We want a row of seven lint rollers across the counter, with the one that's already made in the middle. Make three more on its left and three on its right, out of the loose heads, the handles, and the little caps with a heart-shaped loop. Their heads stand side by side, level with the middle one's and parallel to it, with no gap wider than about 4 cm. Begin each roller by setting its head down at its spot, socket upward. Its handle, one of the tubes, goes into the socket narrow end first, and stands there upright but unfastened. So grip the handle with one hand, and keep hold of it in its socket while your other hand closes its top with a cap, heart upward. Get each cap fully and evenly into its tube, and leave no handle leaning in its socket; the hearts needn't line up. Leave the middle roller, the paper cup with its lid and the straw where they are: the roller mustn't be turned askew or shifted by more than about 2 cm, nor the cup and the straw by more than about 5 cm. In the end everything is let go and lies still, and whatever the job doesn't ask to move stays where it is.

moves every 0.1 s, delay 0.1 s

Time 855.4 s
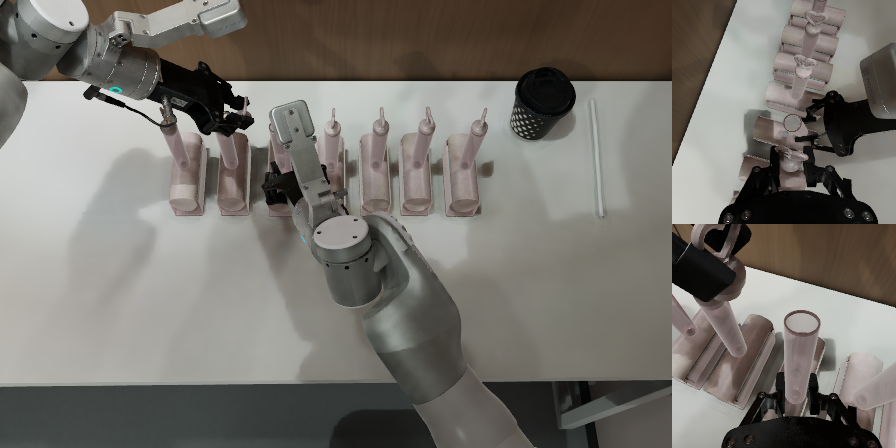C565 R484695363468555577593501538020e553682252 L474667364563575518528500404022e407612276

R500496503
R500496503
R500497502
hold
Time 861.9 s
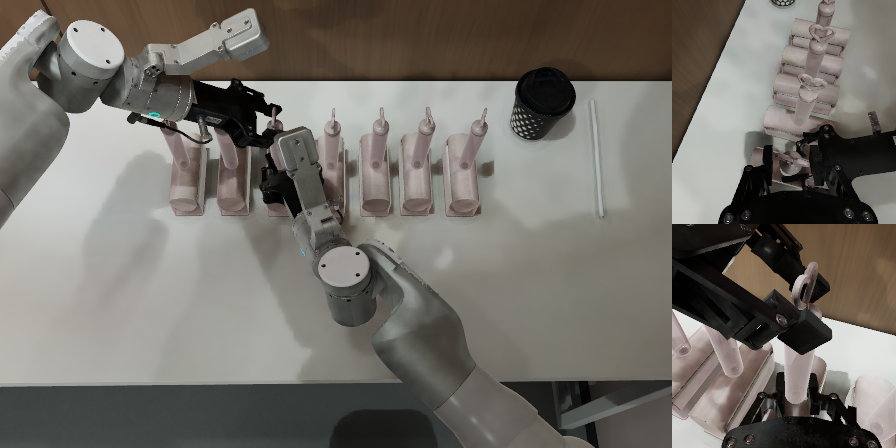C565 R482699368464534587592500538021e564680254 L484677367572566520527500404034e410621278

R506496490500500500522 L490490498500499500508
R509491480500500500513 L486486496500499500508
R510489477500500500507 L482481495501500500506
R508488479 L482480495
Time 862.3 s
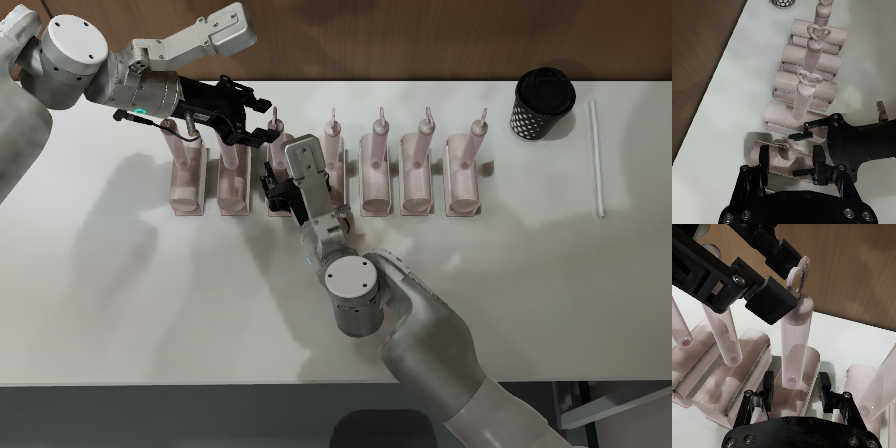C565 R485697362465535587593499538042e567682251 L479672365572566521527501404042e407619277

R507488483 L484482497
R506491486 L488485497
R503494492 L492491498
R504490490 L490487498
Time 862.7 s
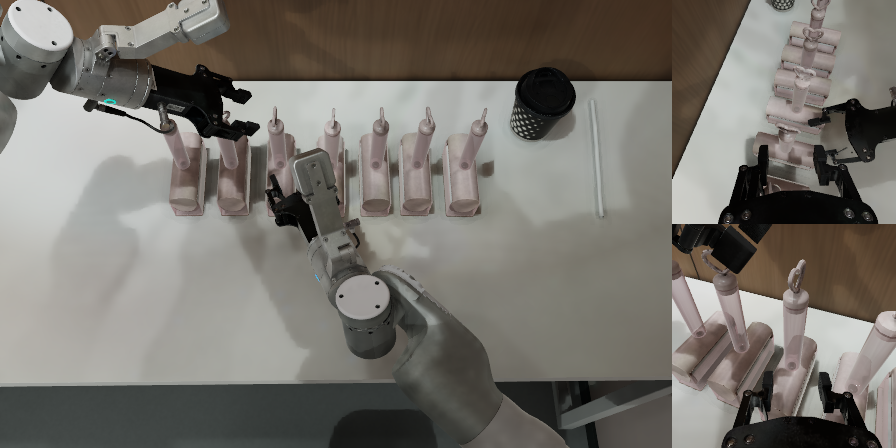C565 R487693357465535587592499538042e571683248 L475667364572566521527501404042e403616274

R506483485 L487479496
R504487490 L490484498
R501495497 L496494500
hold
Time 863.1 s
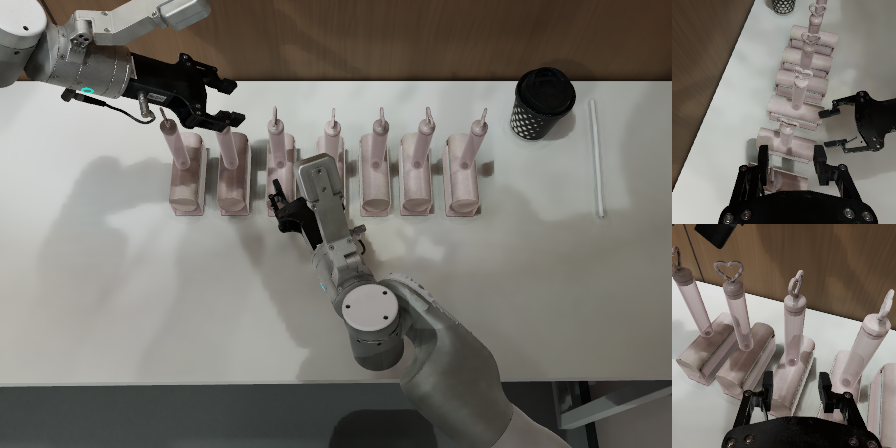C565 R489689353464534587592499538042e572684246 L472661363572566521527501404042e401614273

hold
hold
hold
hold
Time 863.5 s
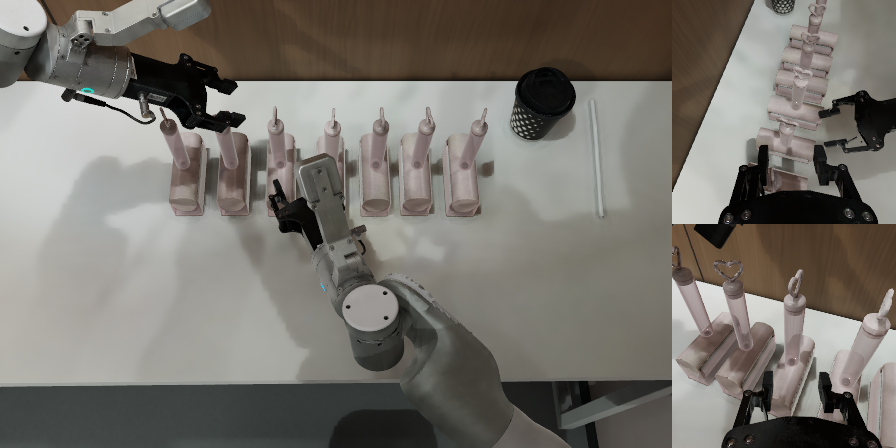C565 R489689353464534587592499538042e572684246 L472661363572566521527501404042e401614273

hold
hold
hold
hold
